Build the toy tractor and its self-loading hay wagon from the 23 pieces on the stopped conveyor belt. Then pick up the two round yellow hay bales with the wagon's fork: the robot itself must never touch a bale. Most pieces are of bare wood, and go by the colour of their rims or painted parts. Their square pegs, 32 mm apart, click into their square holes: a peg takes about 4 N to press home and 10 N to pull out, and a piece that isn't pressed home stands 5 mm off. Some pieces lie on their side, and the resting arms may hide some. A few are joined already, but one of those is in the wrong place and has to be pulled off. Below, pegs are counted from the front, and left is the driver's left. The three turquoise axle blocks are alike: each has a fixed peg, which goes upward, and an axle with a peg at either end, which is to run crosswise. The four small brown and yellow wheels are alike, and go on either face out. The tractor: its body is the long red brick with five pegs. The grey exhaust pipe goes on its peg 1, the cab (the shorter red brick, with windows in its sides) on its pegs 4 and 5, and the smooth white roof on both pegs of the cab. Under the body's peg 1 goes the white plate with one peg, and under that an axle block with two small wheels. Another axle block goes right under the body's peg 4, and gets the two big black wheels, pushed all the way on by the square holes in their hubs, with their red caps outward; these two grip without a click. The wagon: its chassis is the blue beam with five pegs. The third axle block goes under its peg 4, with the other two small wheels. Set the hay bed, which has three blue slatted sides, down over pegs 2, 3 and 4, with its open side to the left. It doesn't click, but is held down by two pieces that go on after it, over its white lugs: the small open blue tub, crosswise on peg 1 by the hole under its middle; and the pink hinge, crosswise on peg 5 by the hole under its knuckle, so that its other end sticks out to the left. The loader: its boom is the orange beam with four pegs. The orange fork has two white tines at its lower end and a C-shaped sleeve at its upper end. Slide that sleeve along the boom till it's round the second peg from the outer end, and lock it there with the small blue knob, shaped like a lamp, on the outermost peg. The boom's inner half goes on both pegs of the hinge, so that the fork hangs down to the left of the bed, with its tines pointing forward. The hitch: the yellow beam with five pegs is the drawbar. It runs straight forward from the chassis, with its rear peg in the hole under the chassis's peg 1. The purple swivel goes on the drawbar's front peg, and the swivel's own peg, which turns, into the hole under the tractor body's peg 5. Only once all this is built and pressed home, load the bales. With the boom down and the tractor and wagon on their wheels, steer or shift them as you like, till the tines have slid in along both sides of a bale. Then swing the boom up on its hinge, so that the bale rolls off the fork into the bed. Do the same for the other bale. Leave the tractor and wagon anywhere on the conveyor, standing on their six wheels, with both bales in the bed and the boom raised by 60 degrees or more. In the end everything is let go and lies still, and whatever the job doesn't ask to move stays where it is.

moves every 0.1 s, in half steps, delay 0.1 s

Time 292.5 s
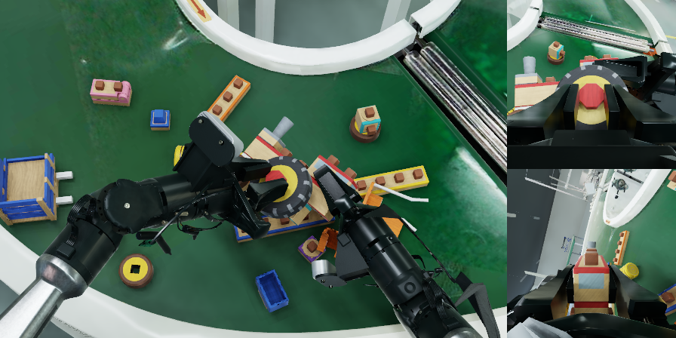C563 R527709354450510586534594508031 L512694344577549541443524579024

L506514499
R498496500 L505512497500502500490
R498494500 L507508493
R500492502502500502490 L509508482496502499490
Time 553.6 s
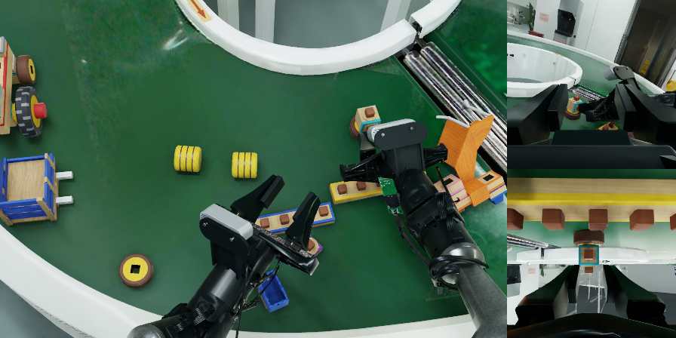C563 R552735384481550584403500478029 L519700345557493582422529556046

hold
hold
hold
hold
R499510506502500500500
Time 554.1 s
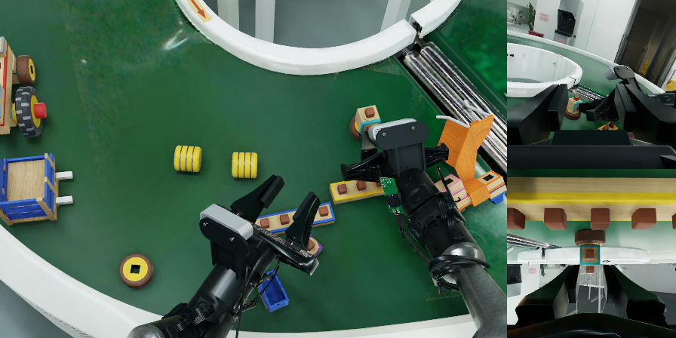C563 R553735384481550585402500478029 L519700345557493582422529556046

R497518513
R495530515
R493542516502500500500
R496544509500500498500
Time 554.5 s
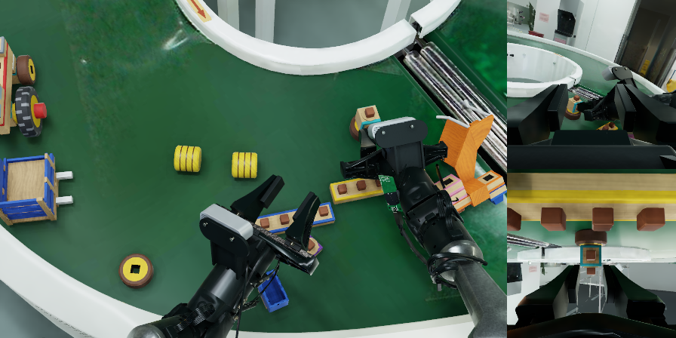C563 R553737386481549585402500478029 L519700345557493582422529556046

R498540502498500498500
R496524501
R494514499
R494510499
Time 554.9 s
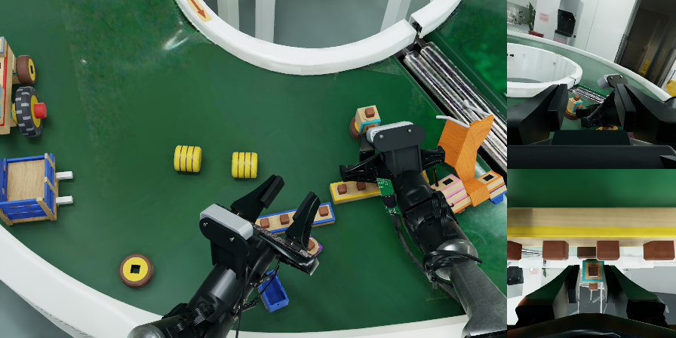C563 R553741386482550585402500479029 L519700345557493582422529556046

R492510500
R492510500500498500472
R494510499500498500472
R494508499500498500487
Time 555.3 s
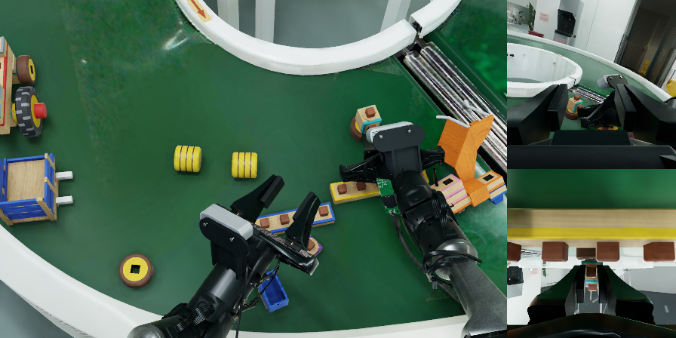C563 R553742386482550585402501479014 L519700345557493582422529556046

R494508499500498500488
R496506499500500500488
R498506498498500500488
R495484497
